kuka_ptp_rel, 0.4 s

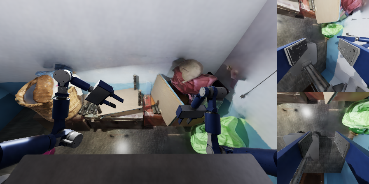R joints -73 86 96 -110 3 129 -5, 440 -324 375, -1 0 -100, 1 -100 0, 52. L joints -121 -96 103 -108 -50 114 -47, 490 133 534, 0 -70 -71, 2 -71 70, 71. Torso joints 507. Base. Camera 118 -2 1012, 70 0 -71, 0 -100 -1

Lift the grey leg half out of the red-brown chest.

R: GRIP(51.6)
L: GRIP(69.1)
SET_base({forward 19.0, left 4.9, turn_left -0.05})
